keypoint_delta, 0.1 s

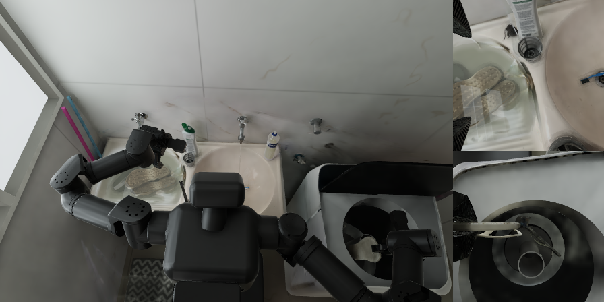R 642 1193 206, -1 99 11, 100 1 -5, 7. L -271 1126 611, 4 99 15, -26 15 -95, 95. Camera 1363, 1 87 50, 100 -1 0

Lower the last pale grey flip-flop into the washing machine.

R503563507508501496495501496 L500500500502500505499501496
